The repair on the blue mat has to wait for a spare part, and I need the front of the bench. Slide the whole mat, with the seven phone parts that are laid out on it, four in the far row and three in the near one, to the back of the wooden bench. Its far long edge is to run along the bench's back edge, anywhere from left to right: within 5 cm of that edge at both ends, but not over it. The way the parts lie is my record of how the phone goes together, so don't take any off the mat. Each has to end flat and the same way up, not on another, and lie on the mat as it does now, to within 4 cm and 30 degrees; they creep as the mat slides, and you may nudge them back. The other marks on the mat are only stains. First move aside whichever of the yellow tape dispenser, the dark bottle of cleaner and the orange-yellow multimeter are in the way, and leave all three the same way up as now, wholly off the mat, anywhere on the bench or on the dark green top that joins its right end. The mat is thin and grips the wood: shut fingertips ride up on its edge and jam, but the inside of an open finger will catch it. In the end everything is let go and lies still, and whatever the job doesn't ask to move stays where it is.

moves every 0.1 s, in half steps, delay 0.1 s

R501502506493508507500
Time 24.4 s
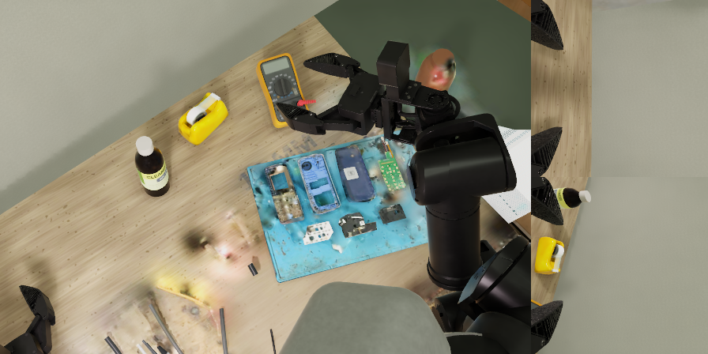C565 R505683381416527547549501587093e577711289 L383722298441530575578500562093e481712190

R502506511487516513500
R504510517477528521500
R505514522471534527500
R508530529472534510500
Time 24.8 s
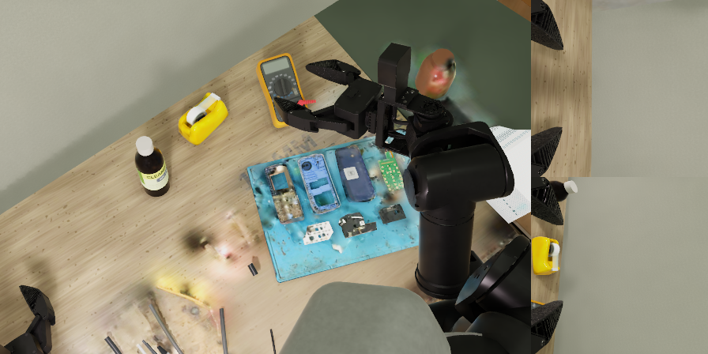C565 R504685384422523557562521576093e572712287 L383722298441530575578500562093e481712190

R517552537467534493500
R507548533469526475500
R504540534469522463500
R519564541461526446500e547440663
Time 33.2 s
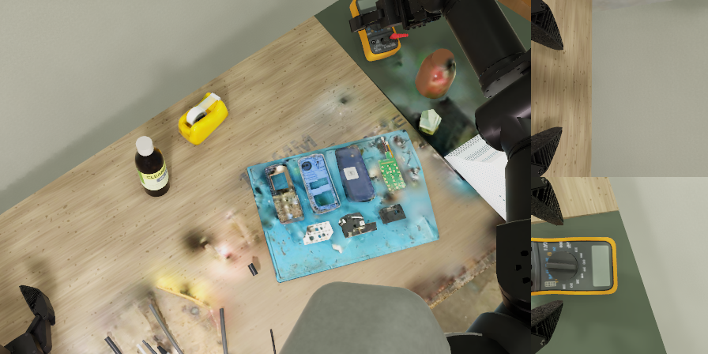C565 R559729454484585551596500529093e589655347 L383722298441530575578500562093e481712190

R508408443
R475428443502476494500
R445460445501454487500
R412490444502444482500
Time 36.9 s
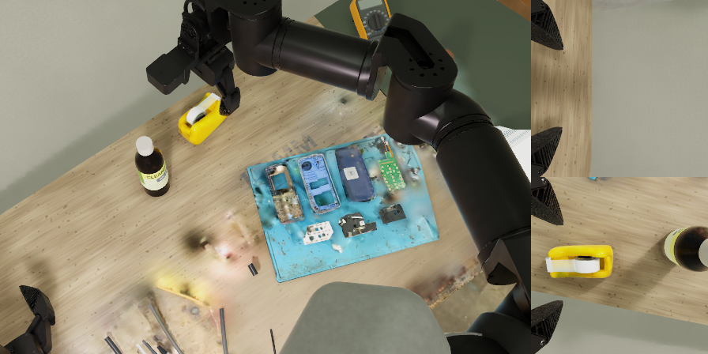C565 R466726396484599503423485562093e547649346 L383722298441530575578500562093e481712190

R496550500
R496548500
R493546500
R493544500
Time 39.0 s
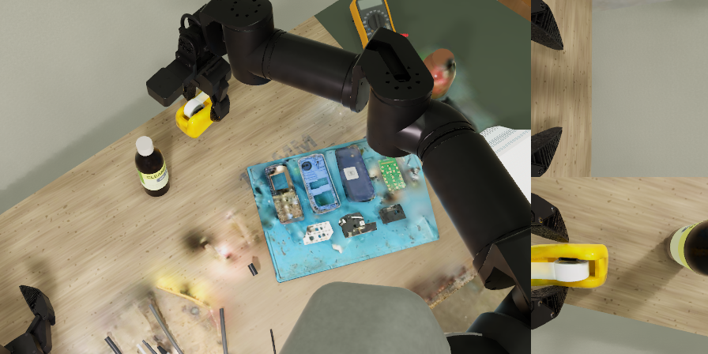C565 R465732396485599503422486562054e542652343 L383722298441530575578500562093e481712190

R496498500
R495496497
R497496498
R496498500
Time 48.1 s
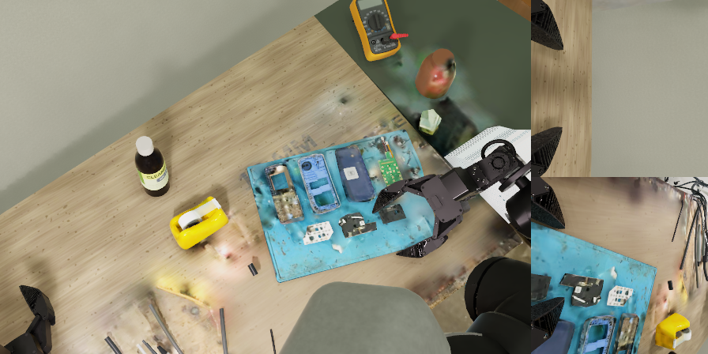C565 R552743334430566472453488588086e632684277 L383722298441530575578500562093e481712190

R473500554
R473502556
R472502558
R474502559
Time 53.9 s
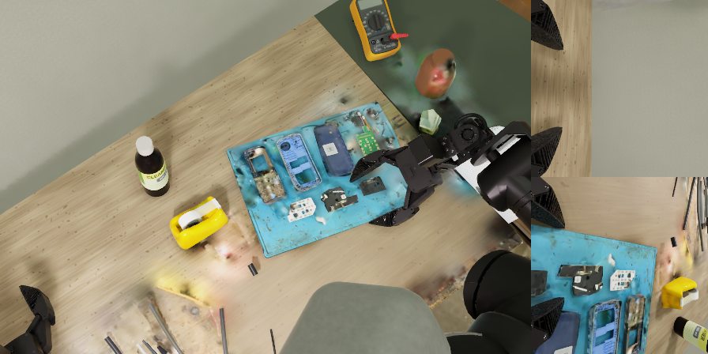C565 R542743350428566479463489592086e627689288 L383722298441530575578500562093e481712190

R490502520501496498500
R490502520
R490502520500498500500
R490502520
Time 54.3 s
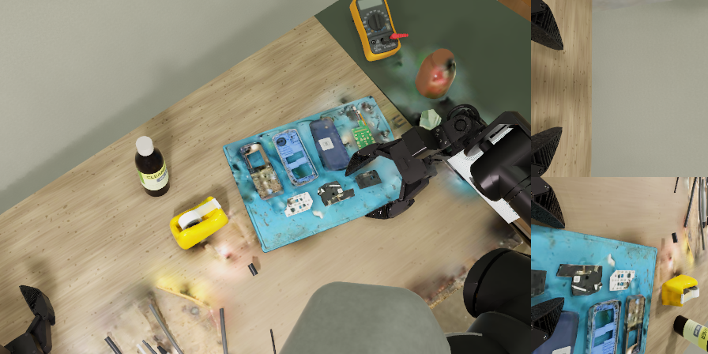C565 R540743353429567477460489591086e625689293 L383722298441530575578500562093e481712190

R490502520500498500500
R491502518
R491502518500498500500
R488502519502496501500
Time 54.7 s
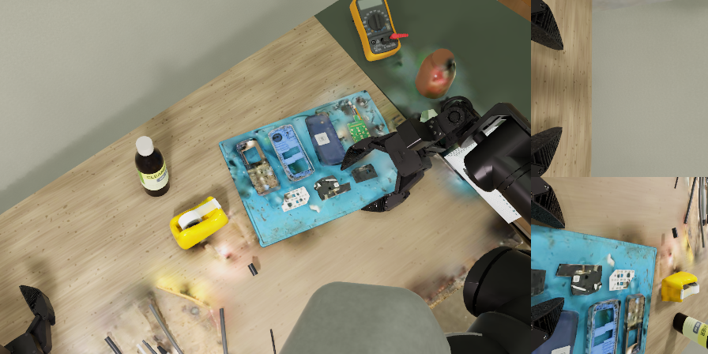C565 R538743357430567476459489590086e623689297 L383722298441530575578500562093e481712190

R488502519
R490502520500498500500
R490502520
R490502520501498498500
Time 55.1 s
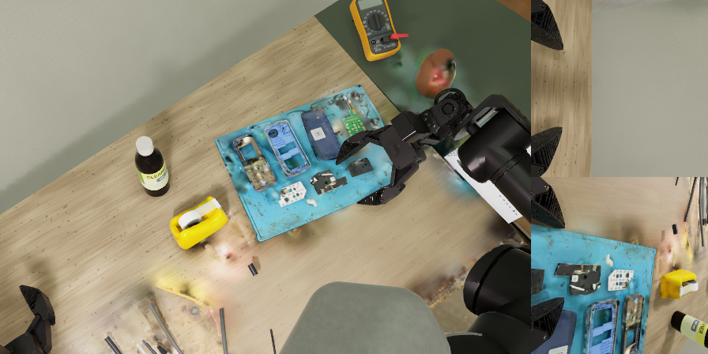C565 R536743360430566474456489589086e621689302 L383722298441530575578500562093e481712190

R491502518500496500500
R491502518
R492502516
R492502512
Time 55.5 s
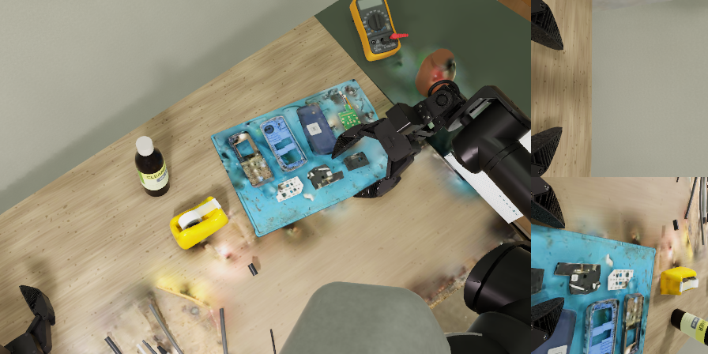C565 R534743363430566473455489588086e619689306 L383722298441530575578500562093e481712190

R492502512501498498500
R493502515
R493502515
R496502507
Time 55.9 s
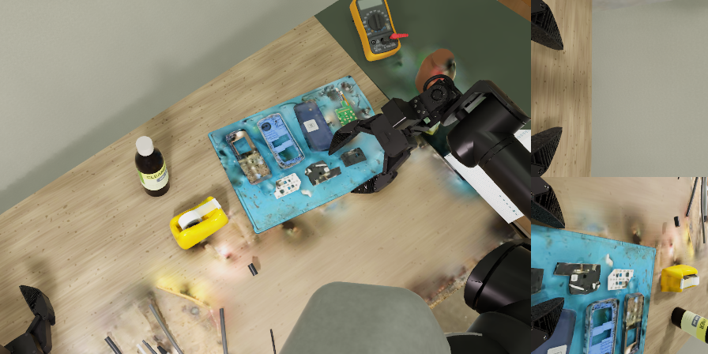C565 R533743365431567472453489588086e617689308 L383722298441530575578500562093e481712190

R498502503
hold
hold
R496502509
R493502515
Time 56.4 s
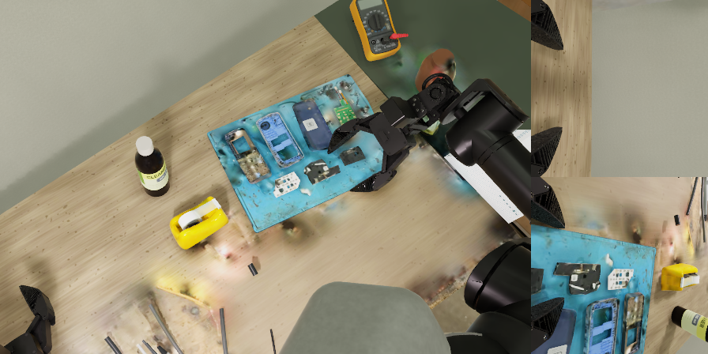C565 R533743366431567472453489588086e616689309 L383722298441530575578500562093e481712190

R491502518
R490502520500498500500
R490502520
R491502521
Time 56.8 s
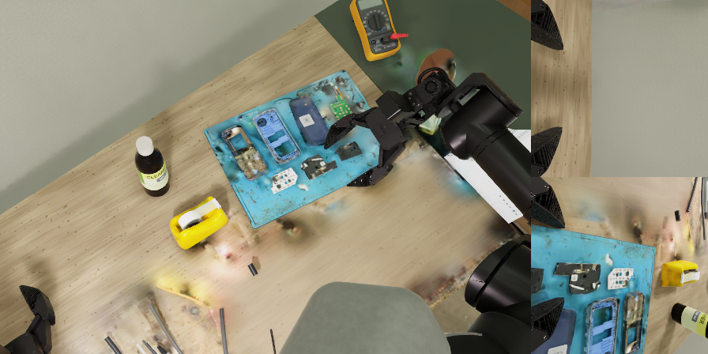C565 R531743369431567471452489587086e614689312 L383722298441530575578500562093e481712190

R491502518500498500500
R491502518
R491502518500498500500e491488525
R491502518500496500500e490486527
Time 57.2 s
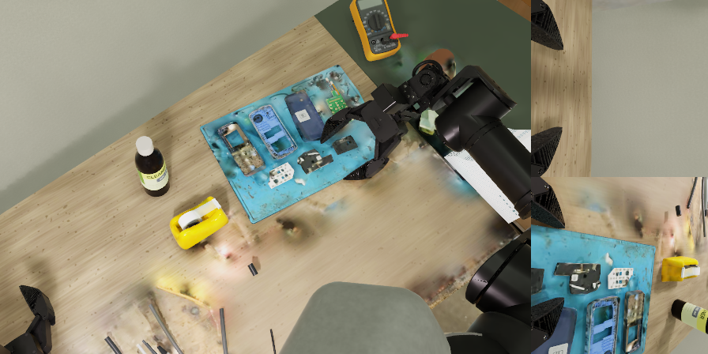C565 R529743372432566470451489586086e611688316 L383722298441530575578500562093e481712190

R491502518
R491502518501498498500
R491502518503496499500
R490502520
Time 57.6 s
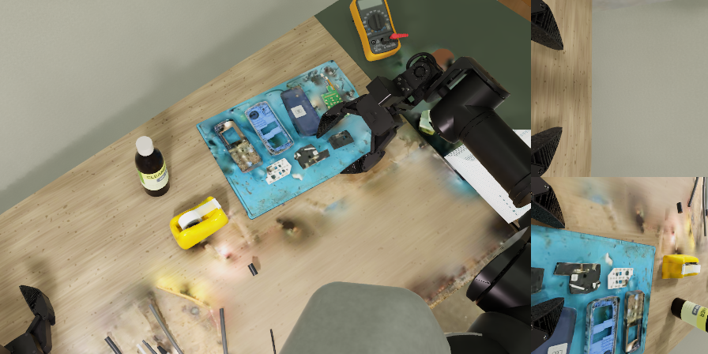C565 R528743376433567468448488585086e608687321 L383722298441530575578500562093e481712190

R489502517500498500500
R489502517500496500500
R489502517e480486528
R489502517500498500500e483484527
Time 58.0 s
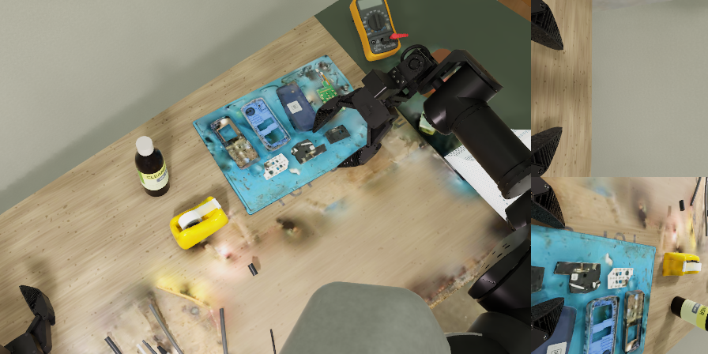C565 R526743379433566467446488584086e603686325 L383722298441530575578500562093e481712190

R492502516
R489502517498498499500
R489502517
R488502519500498500500
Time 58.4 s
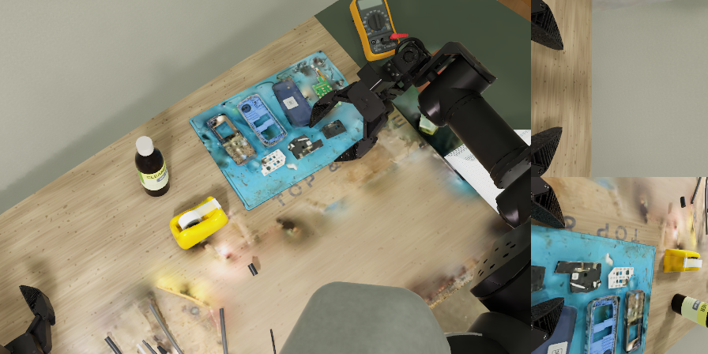C565 R524743382434567465445489583086e599684329 L383722298441530575578500562093e481712190

R489502517
R488502519e476484523
R489502517e479484522
R491502518501498498500
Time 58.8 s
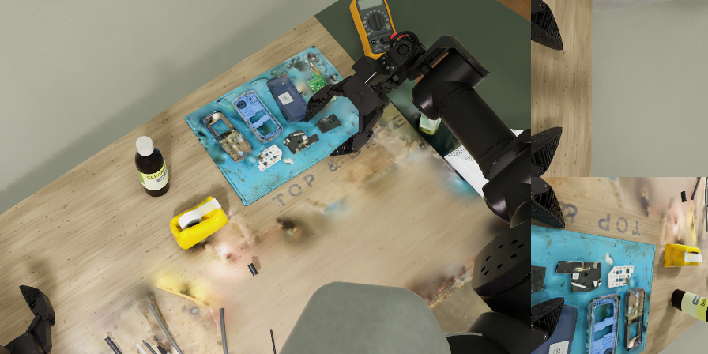C565 R523743385434567464444489582086e594682332 L383722298441530575578500562093e481712190

R489502517
R488502519
R490502515
R490502515
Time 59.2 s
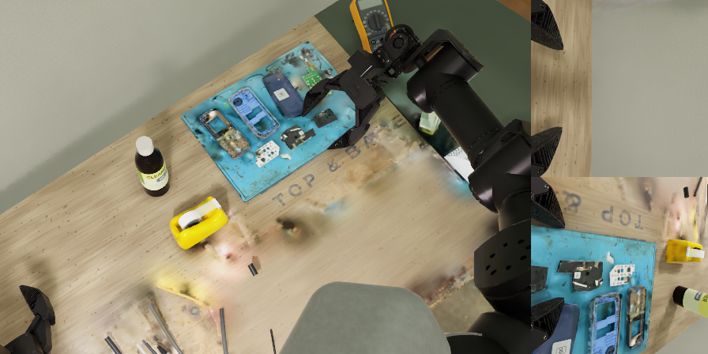C565 R521743389435567464443488581086e588680336 L383722298441530575578500562092e481712190

R491502511
R491502511
R491502511
R491502511
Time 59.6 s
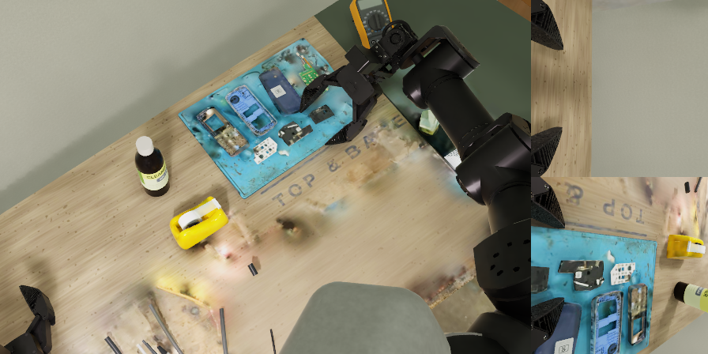C565 R520743391435567464443488581086e584678338 L383722298441530575578500562092e481712190

R494502506
R496502502
hold
R497502498
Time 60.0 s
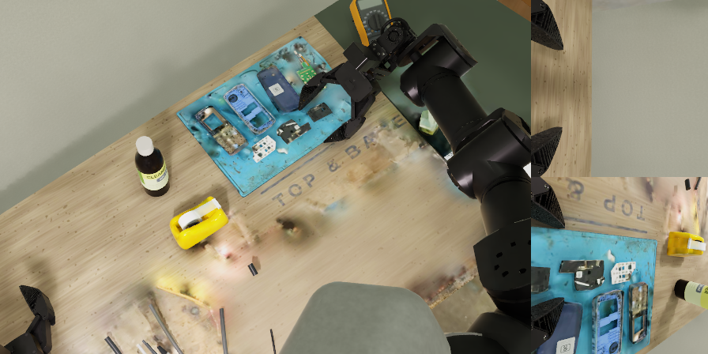C565 R520743392435567464443489582086e581677339 L383722298441530575578500562092e481712190

R497502498
hold
hold
hold
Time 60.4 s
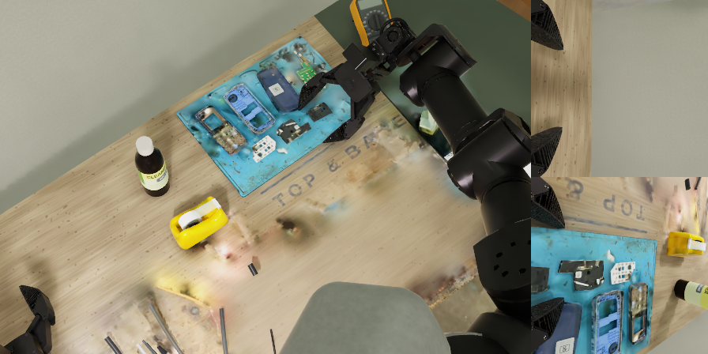C565 R520743392435567464443489581086e584678338 L383722298441530575578500562092e481712190

R506484490
R513466480
R531458458
R540458445
R553456425
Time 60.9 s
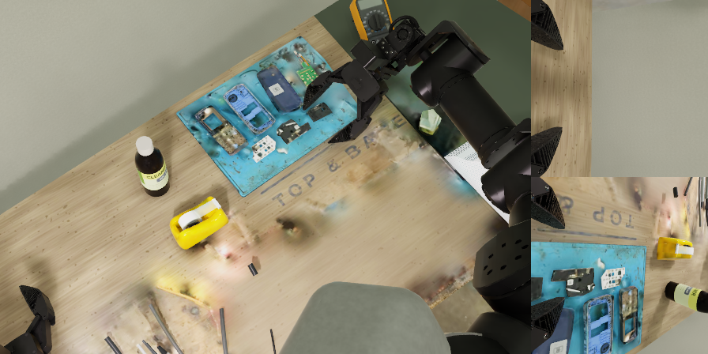C565 R524735385434566465444488582085e601677332 L383722298441530575578500562092e481712190

R561450413e636438454
R563454410501496498506e623426453
R562460411499496494506
R549468431498498496506
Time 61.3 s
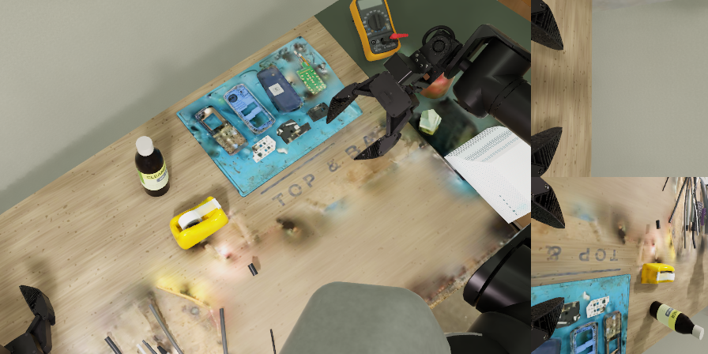C565 R535724369434567464444488582089e622669323 L383722298441530575578500562092e481712190

R537472450
R520486472
R506496490
hold
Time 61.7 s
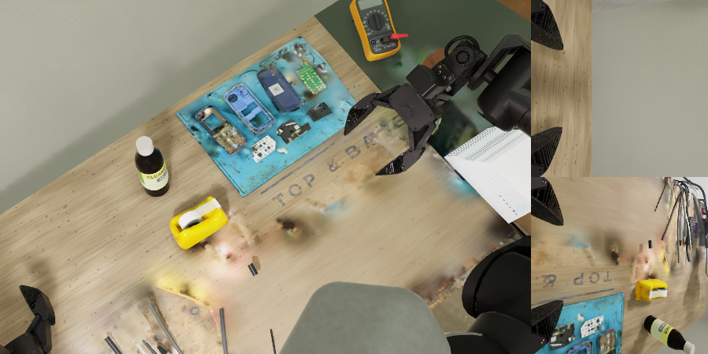C565 R539721363435567464443489581092e629667316 L383722298441530575578500562092e481712190

hold
hold
hold
hold
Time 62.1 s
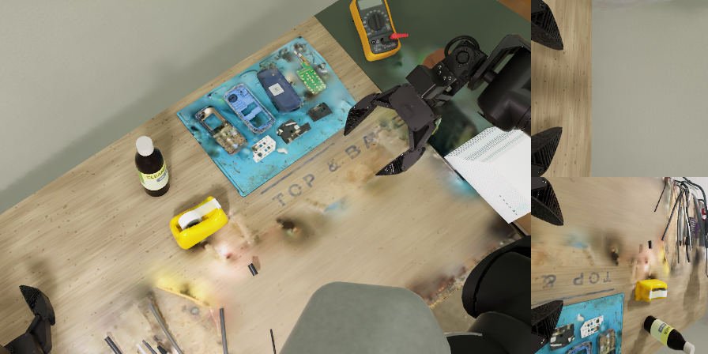C565 R539721363435567464443489581092e629667316 L383722298441530575578500562092e481712190

hold
hold
hold
hold
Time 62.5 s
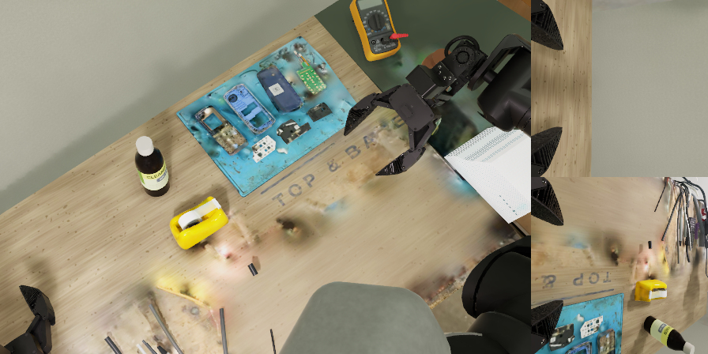C565 R539721363435567464443489581092e629667316 L383722298441530575578500562092e481712190

hold
hold
hold
hold
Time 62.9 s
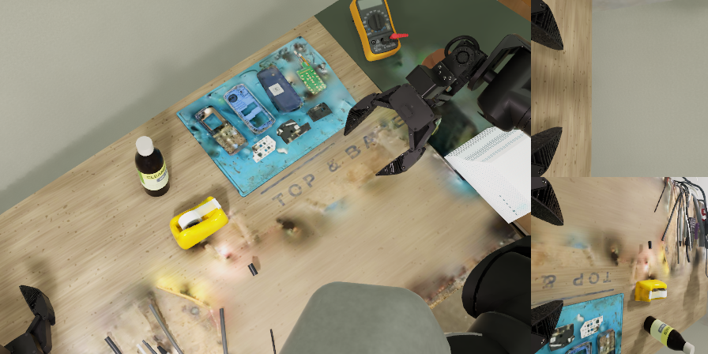C565 R539721363435567464443489581092e629667316 L383722298441530575578500562092e481712190

done
